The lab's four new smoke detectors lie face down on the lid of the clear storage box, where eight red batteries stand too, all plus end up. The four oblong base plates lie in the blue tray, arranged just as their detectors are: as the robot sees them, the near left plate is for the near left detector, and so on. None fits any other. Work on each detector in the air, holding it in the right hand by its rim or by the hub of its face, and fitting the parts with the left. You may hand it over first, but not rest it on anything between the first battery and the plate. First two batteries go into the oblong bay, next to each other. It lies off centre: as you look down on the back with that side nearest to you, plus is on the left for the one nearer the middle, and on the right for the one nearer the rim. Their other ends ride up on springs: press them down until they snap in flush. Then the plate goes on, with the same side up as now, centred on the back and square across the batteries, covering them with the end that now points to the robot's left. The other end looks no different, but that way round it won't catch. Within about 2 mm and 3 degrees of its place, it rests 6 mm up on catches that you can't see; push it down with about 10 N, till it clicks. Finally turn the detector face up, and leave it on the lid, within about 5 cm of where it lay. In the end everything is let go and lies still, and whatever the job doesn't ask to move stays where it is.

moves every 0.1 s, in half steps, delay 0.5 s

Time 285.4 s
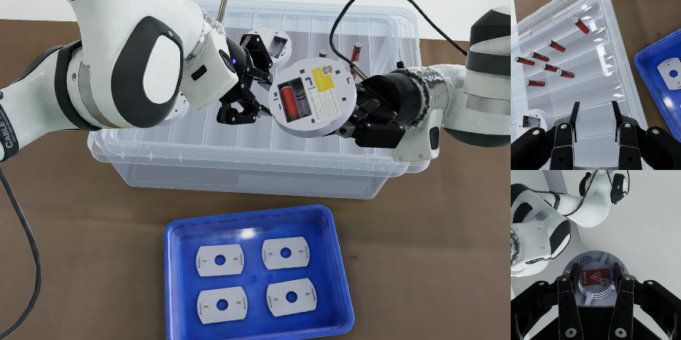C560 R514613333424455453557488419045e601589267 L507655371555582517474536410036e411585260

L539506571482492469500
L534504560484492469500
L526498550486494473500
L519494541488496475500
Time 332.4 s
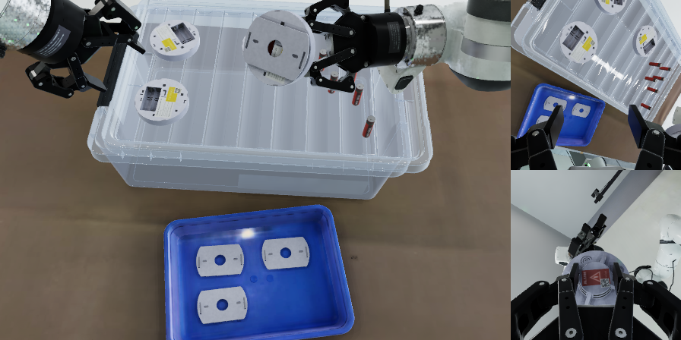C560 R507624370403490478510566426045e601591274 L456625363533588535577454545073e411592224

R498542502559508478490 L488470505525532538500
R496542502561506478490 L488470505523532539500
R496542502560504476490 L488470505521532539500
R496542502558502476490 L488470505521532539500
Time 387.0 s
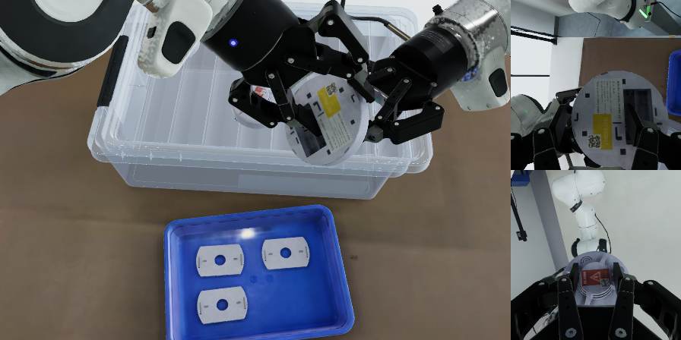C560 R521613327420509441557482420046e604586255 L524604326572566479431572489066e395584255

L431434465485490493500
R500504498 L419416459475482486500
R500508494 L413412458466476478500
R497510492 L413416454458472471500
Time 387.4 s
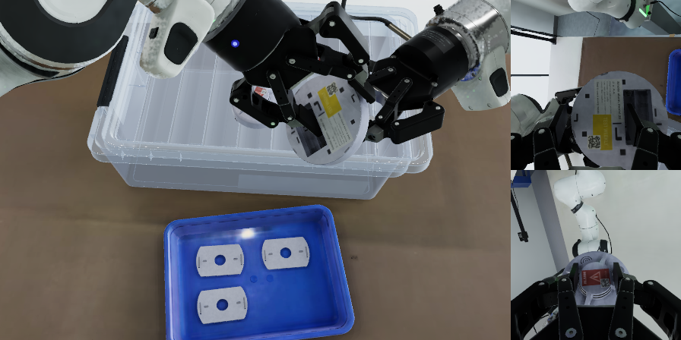C560 R521613327420510441556482420046e604586255 L524604326572567479431571490066e395584255

R499510492 L414452472454472469500
R499510492496500504490 L415486492452472469500
R499508492495500508490 L425516513454474471500
R499504492493502513490 L434532525456476473500
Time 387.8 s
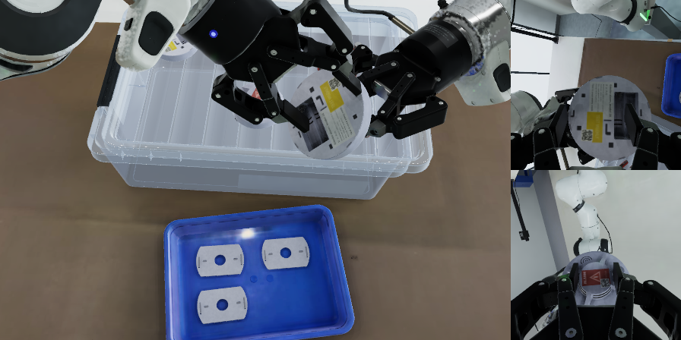C560 R521612328419510442556483419046e604586255 L518599325573565479432572484066e392585252

R500498494491502515490 L444534526460478475500
R502494496489502517490 L448530528464480476470
R504492498489504519490 L448528530466480478470
R504492498489504519490 L450522531468480478471
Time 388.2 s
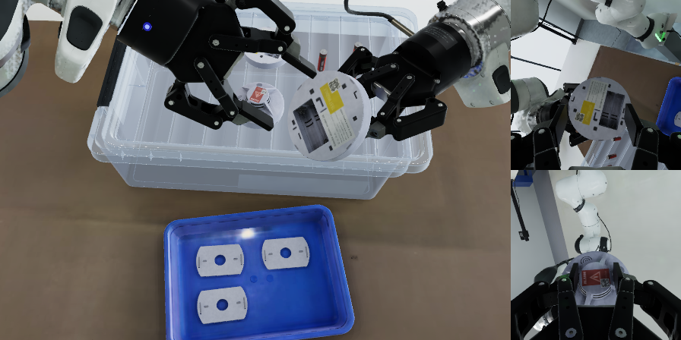C560 R521613328419510442556483419046e604586255 L508596325582552478443573462066e384587246

R504492500489504519490 L464524535467480480488
R504492500489504521490 L479528538465478482500
R504492500489502519490 L490520535467480484500
R504492500489502519490 L515522539467480488500
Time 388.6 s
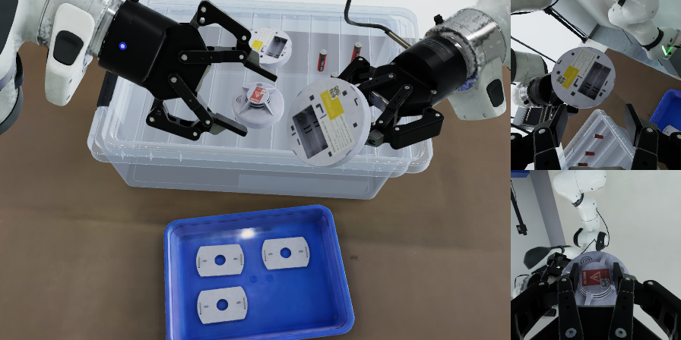C560 R521614327419502442557484419046e604586255 L500609332588541478454566440048e380588245

R504492502489502519490 L535522544465478492500
R504492504489502519490 L547520547466478496500
R504494504489502519490 L559522548466476500500
R504494506489502519490 L567522547466474502500
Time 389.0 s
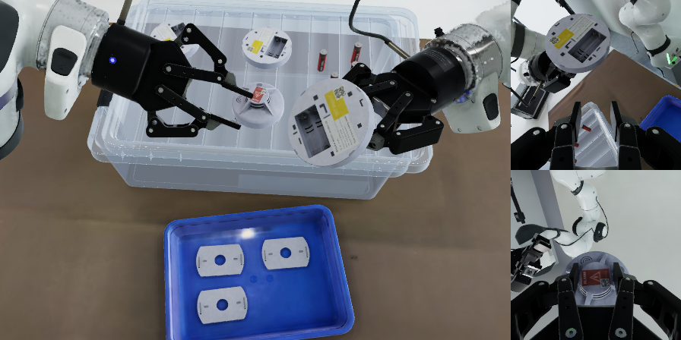C560 R521614326418494443557485419046e605586255 L496618337591535480462558428036e380588245

R503494508489502519490 L569518547468474502500
R503496508489502519490 L570516549468474504500
R503496510487502521490 L572514553470474504500
R503496510487502521490 L572512555470474504500
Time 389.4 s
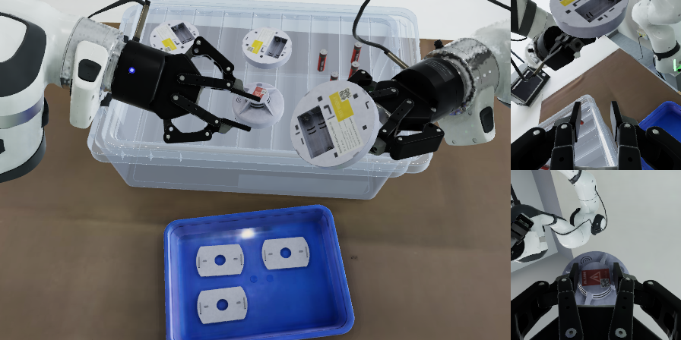C560 R521614325418486445557486419046e605586255 L500627343593533484469547418036e384587249

R503498510487502521490 L574512557472472506500
R503498510489502521490 L576514559472470508500
R503498510489502519490 L576514557474470506500
R501498510489502519490 L576514557476470506500
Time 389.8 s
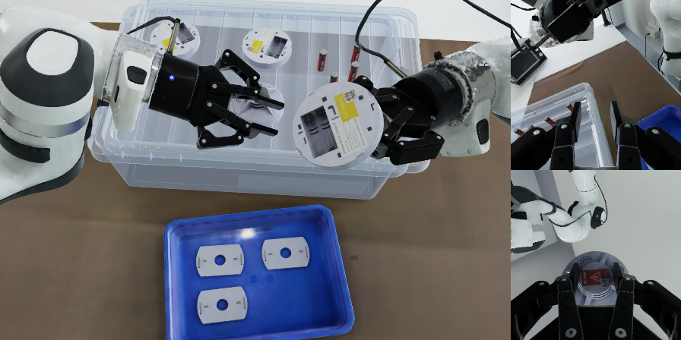C560 R522613324419478446557487419046e605586255 L508637348592537490476534409036e391585255

R501496510489502519490 L576516559476468506500
R501496510489502519490 L576516559476468506500
R501498510491502517490 L578518559476468506500
R501498512491500515490 L578520559478466505500
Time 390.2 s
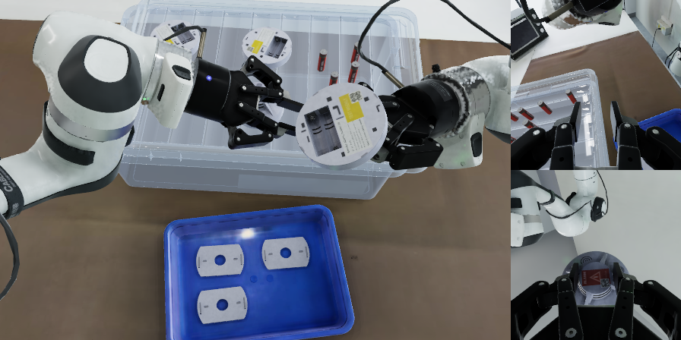C560 R522613324420469449557488419046e605586256 L517646355589545497486521403036e399584261

R501498512493500513490 L574520557480468505500
R501496512495500508490 L568526551484472505500
R501496512496500506490 L561526544486478503500
R501496512496498506490 L551522539488482501500
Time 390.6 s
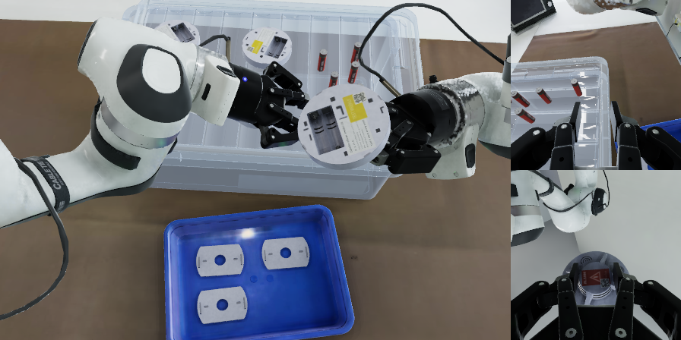C560 R522613324422461452556489418046e604586257 L525655361585552504498511401036e408585267

R501494512496498506490 L540514531492486497500
R499498512 L534506526494490494500
R499500510 L530496522495490492500
R499500508 L527488518497490490500
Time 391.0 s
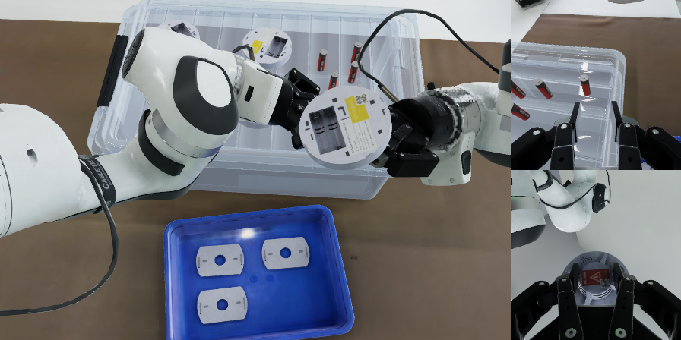C560 R522614324423457453556489418046e604586257 L534665366581558511510504401036e417587273

R498498506 L525482516499492490500
R498496504 L523476516499494490500
R498496502 L523476516499494490500
L523476518499494488500
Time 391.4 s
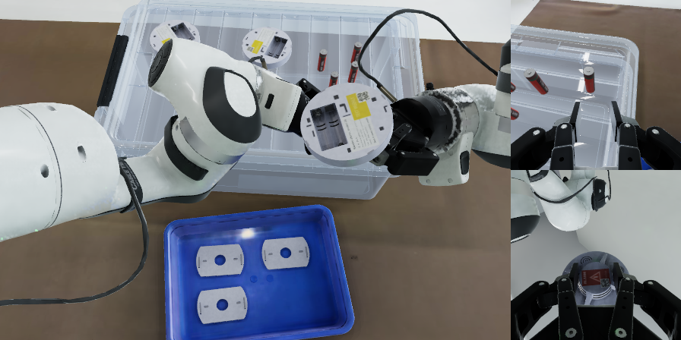C560 R523613324424455454556489418046e604586258 L538673369578561512514501401036e423590277

L523478516501494488500
L523476516501494490500
L521472517501494490500
L521466517501494490500
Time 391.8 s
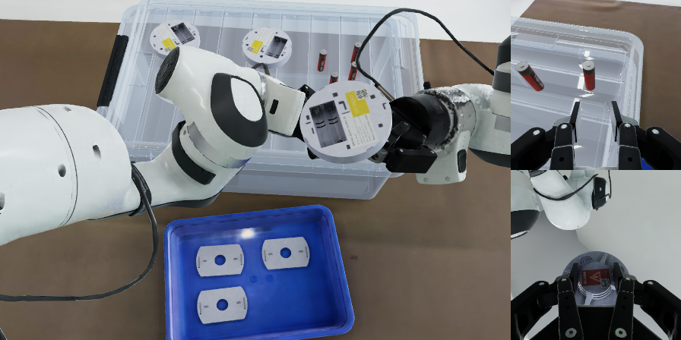C560 R522613325424454453557489419046e604587260 L539677369578562512515500401036e425591279

L519466515501496490500
L519464515499496490500
L519464515499496490500
L517468513499496492500
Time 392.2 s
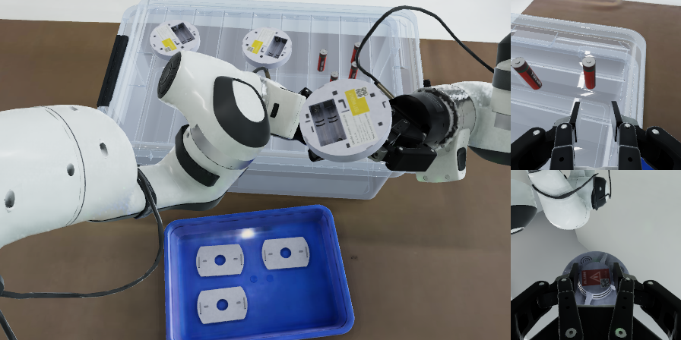C560 R522613325424454453557489419046e604587260 L540679369578561512515500401036e426591280

L513478507500498494500
L506490504
hold
hold
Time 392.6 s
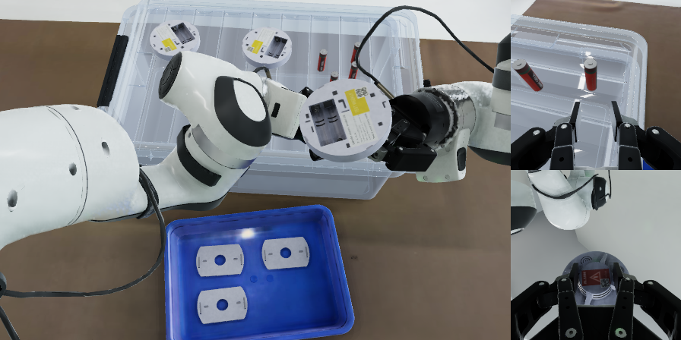C560 R522613325424454453557489419046e604587260 L540678370579560513516500401036e426591280

hold
hold
hold
hold
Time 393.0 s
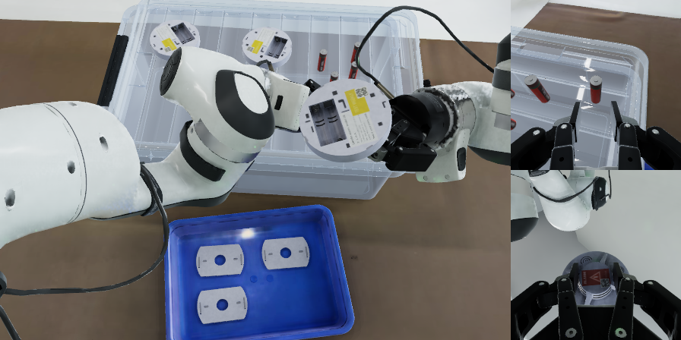C560 R522613325424454453557489419046e604587260 L542675371580558514517500402036e426591280

L504502500
L508506499
L518512501
L526518502
L530522506
L531522508
L525518508
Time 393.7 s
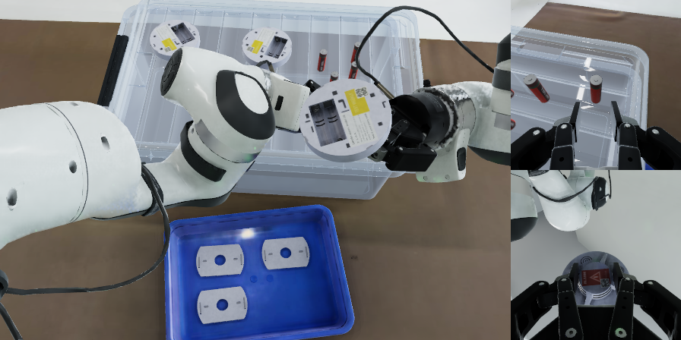C560 R522613325424454453557489419046e604587260 L542675371580558514517500401036e427592280

L519512509
L513506507502498500492
L506502506502496500492
L502500504502496500492
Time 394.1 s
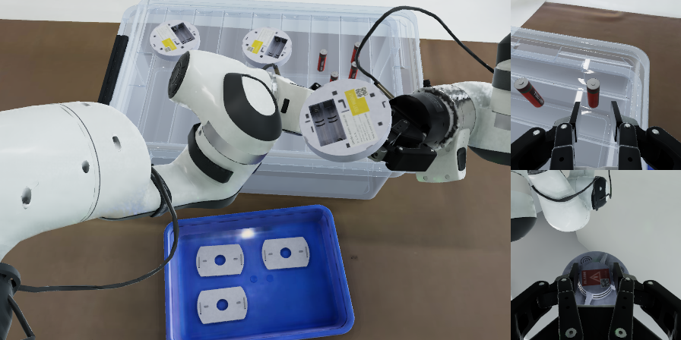C560 R522613325424454453557489419045e604587260 L546678371581558513516499401036e429593282

hold
hold
hold
hold
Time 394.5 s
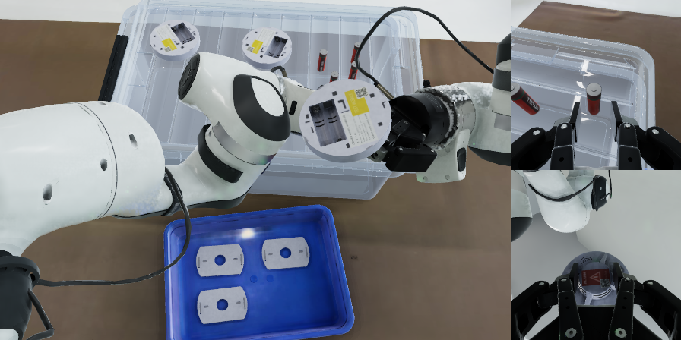C560 R522613325424454453557489419045e604587260 L548679372581558513516499401028e431594283

hold
hold
hold
hold
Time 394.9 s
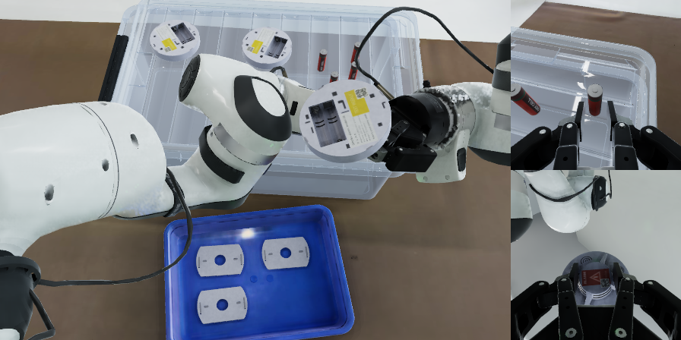C560 R522613325424454453557489419045e604587260 L548679372581557513517499401028e431594283

hold
L500500500500500500472
L500500500500500500472
L500500500500500500473
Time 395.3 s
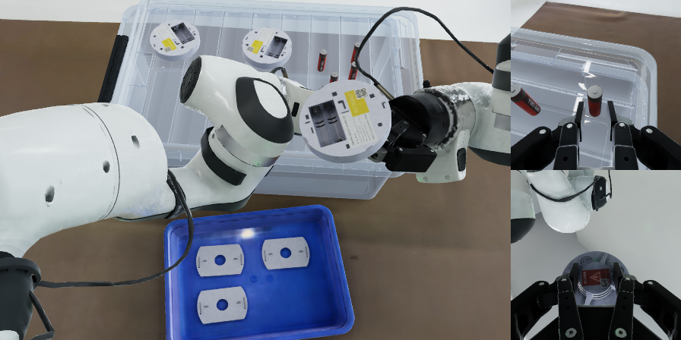C560 R522613325424454453557489419045e604587260 L548679372580558514518500402028e431594283

L500500500500500500487
L500500500500500500487
L500500500500500500487
hold
hold
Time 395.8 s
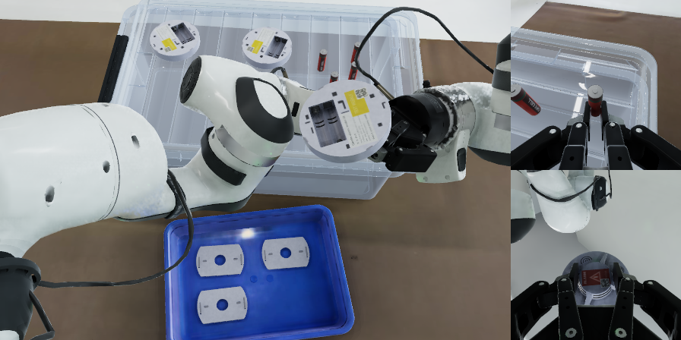C560 R522613325424454453557489419045e604587260 L548679372580558514518500402013e431594283

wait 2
L498492500
L498482500
L498462500
L496442498500502502490
L473434492507504510490
L451430485511506515490
L422440477517508521490
L400452469522510527490
L403472465518508525490
L399476459518510527490
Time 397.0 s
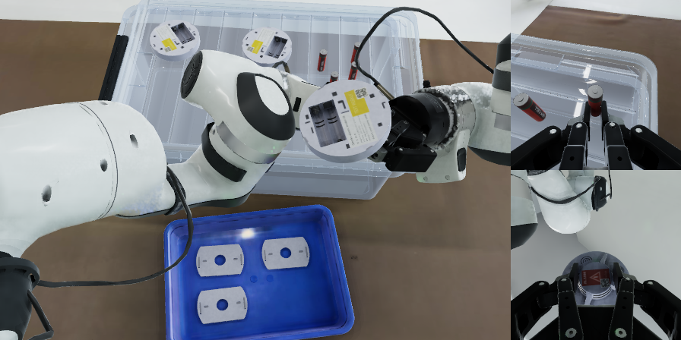C560 R522613325424454453557489419045e604587260 L549676373580557515517502401013e430594283

L395476453520512529490
L407480458518510525490
L408472446518508525490
L407468436518510525490
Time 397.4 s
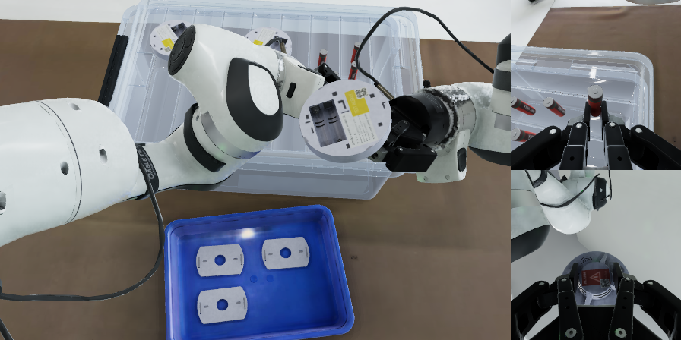C560 R522613325424455453557489419045e604587260 L542667374576563518512514402013e425591278

L409464430518508525490
L400450411520512529490
L388440393524514534490
L379432380525516538490
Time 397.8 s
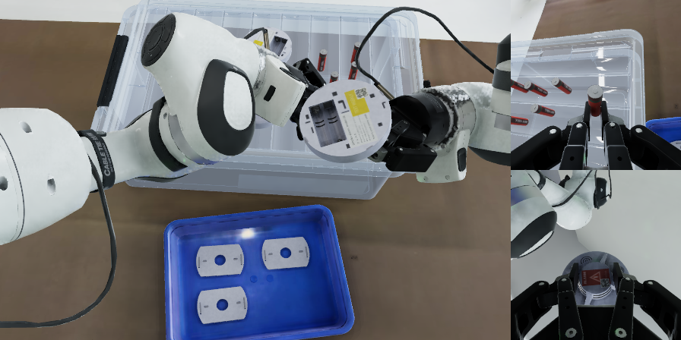C560 R522613325424455453557489419045e604587260 L532663371569569521503527404013e417587272

L399452405518510527490
L393454405518510529490
L387458406522512533490
L381452398525514538490
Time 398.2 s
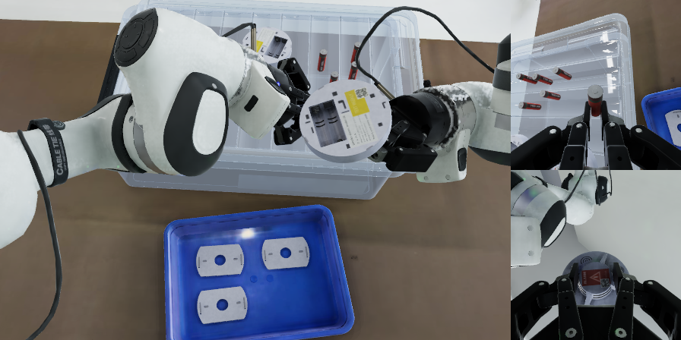C560 R522613325424455453557489419045e604587260 L521655363560575527490540409013e406585261

L374440390529514540490
L368436389531512540490
L392458419524506528490
L390462423524506528490
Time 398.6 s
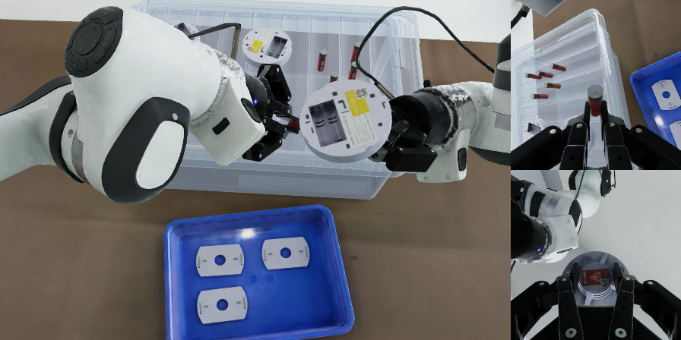C560 R522613325424455453557489419045e604587260 L510645350552580530475548416013e394586246

L385462424526510532490
L390448423531514538490
L396432423533516540490
L436410444535516540490
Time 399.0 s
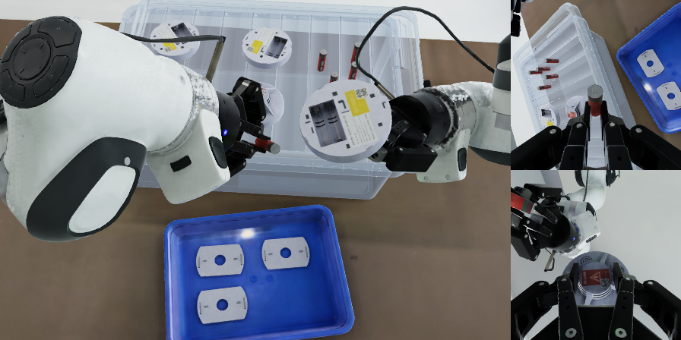C560 R522613325424455453557489419045e604587260 L499634337543583536460553426013e385590233

L474394468535516540490
L514384495535516542490
L539378517533514544490
L561396536529512544490
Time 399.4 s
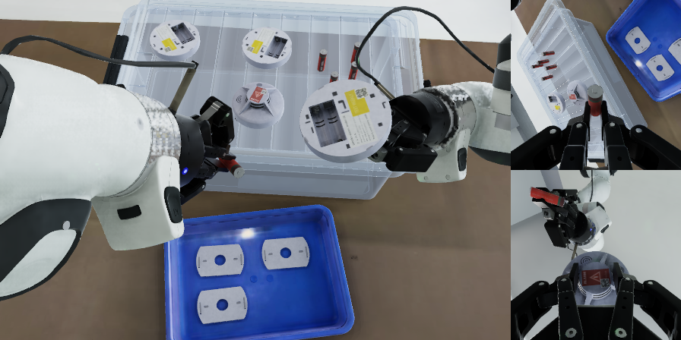C560 R522613325424455453557489419045e604587260 L487625324533583545444555438013e377597221

L573414547527512546490
L580452553525510544490
L574480549525508540490
L555496542520504533490
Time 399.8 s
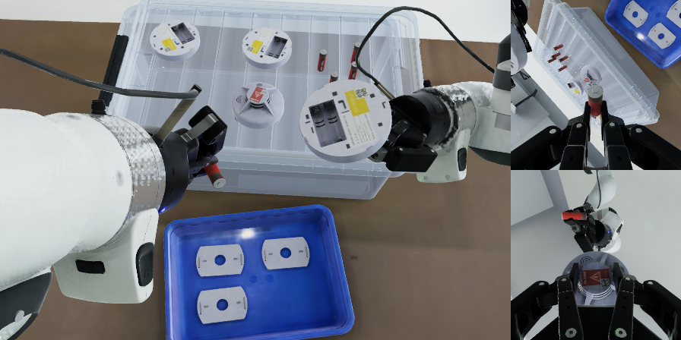C560 R522613325424455453557489419045e604587260 L487608317524578558428555457013e378598219

L537500536518502529490
L522496531516500525490
L514492527516500523490
L508492524513498519490
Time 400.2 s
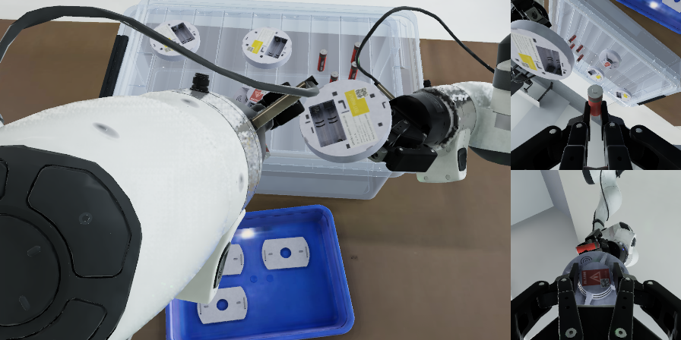C560 R522613325424455453557489419045e604587260 L500599320516573566416545471013e389592225

L504492524513496515490
L498490522511496513490
L494490522511494513490
L494490522511494513490
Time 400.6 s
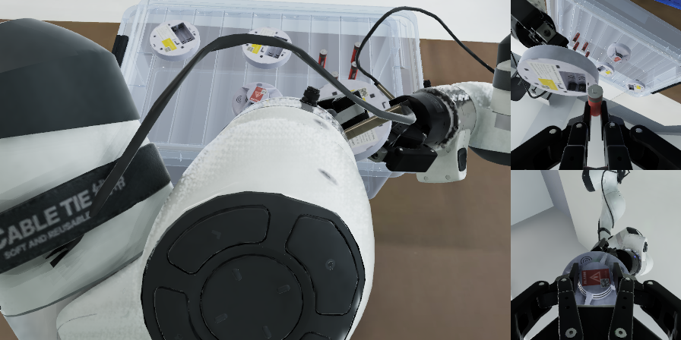C560 R522613325424455453557489419045e604587260 L510601323511570571409536479013e397589231

L496490522511494511490
L496490522509496511490
L490490523509494509490
L485488521507494508490
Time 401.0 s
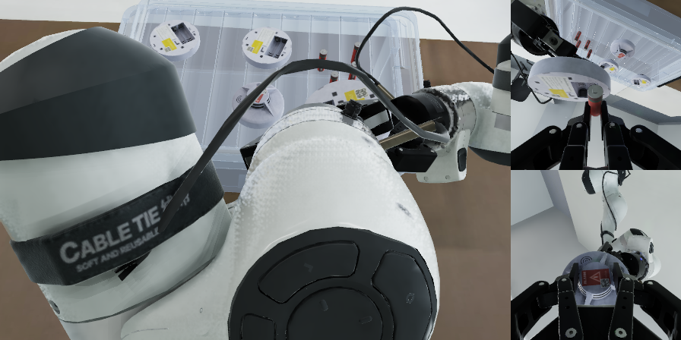C560 R522613325424455453557489419045e604587260 L514602324509567573406531483013e401588233

L481486519506492506490
L479486517506492506490
L479486517506492506490
L477486518506492506490
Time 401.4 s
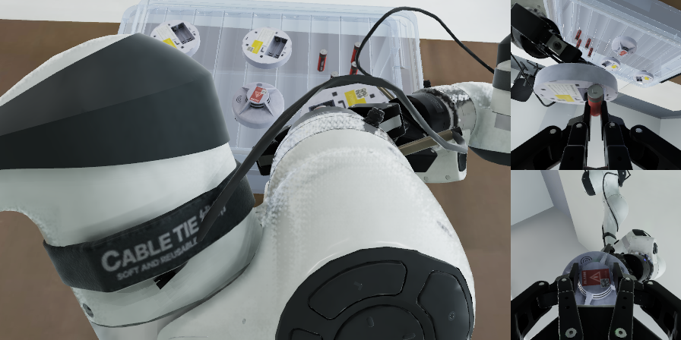C560 R522613325424455453557489419045e604587260 L516602325507566575405528485013e403587235

L483490513504494504490
L491494509504494500490
L494498504
hold
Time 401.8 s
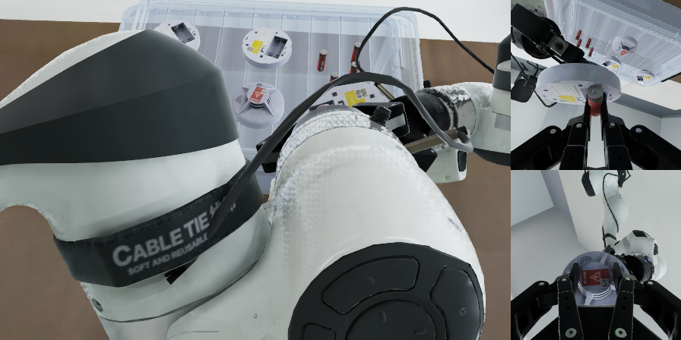C560 R522613325424455453557489419045e604587260 L517602325506566575405527485013e403587235

hold
hold
hold
hold
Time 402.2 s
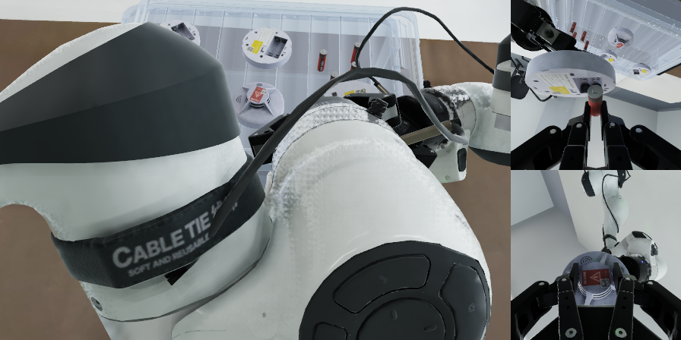C560 R522613325424455453557489419045e604587260 L514600327503564577404525483013e404587236

hold
L500510502
L500518506
L502524506
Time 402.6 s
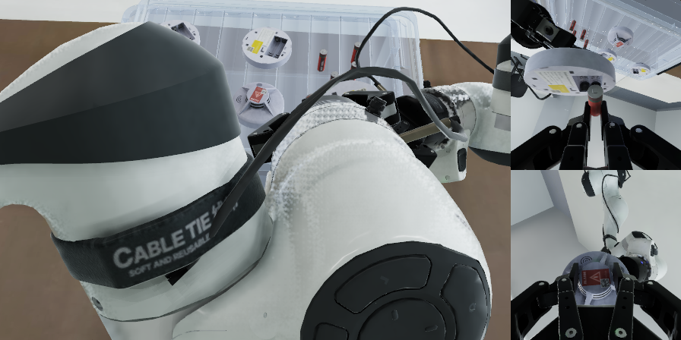C560 R522613325424455453557489419045e604587260 L514600327503564577405525482013e404587236

L504526506
L506522504
L508516499
L508514495
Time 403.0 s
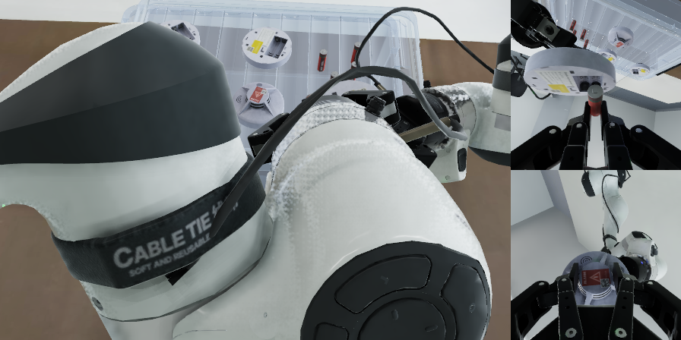C560 R522613325424455453557489419045e604587260 L514601327502564577405526482013e404587236

L507512491
L507512491
L505510490
L503510492
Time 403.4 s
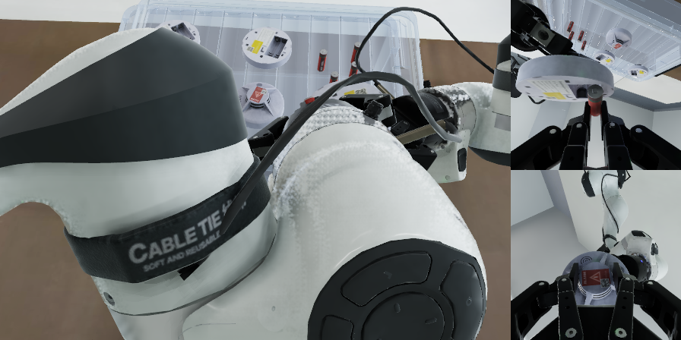C560 R522613325424455453557489419045e604587260 L514603328502564577405525481013e404587236

L502508494
L502508496
L502508496
L502508496500502500514
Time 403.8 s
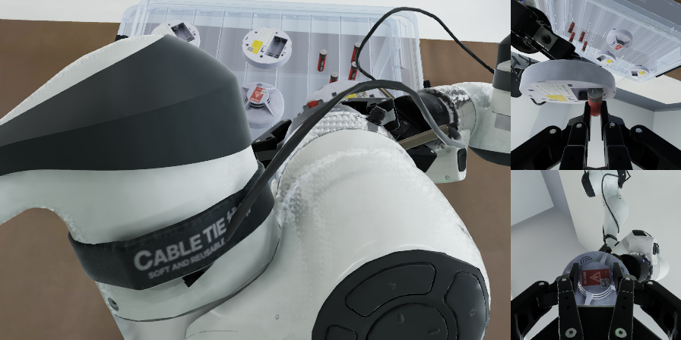C560 R522613325424455453557489419045e604587260 L515603327502564577405526481013e404587236

L502508496500502500513
L502506496500502498513
L502504496500502498505
hold
L496498498
